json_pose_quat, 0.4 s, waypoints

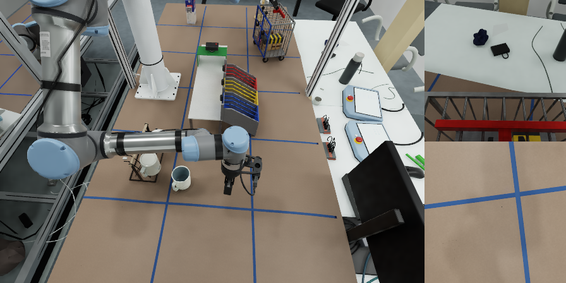R 478 -762 199, 0 4 -100, -13 -99 -4, 88. L 754 462 323, 58 16 -80, 26 -97 0, 31. Camera 436 -1135 1007, -4 57 -82, 100 7 0
{"right": {"position": [0.478, -0.762, 0.199], "rotation": [0.019, -0.998, 0.067, 0.002], "gripper": 0.088}, "left": {"position": [0.754, 0.462, 0.323], "rotation": [0.041, -0.940, -0.123, -0.315], "gripper": 0.031}}

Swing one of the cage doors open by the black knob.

{"left": {"position": [0.704, 0.460, 0.362], "rotation": [0.020, -0.913, -0.367, -0.178], "gripper": 0.041}}
